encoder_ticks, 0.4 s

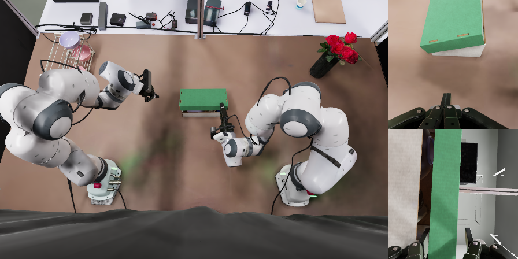R joints 40 37 28 -143 -129 81 72, 376 -125 107, 98 19 -2, 1 8 100, 52. L joints -40 2 12 -145 -66 150 115, 423 253 131, 4 -53 -85, -100 -8 0, 0. Camera -147 4 1219, 32 2 -95, 3 -100 -1
2504,2464,2368,419,586,2967,2870,52,1595,2074,2181,401,1302,3753,3359,0

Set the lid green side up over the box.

2525,2474,2385,384,606,2942,2884,52,1595,2074,2181,401,1302,3753,3359,0
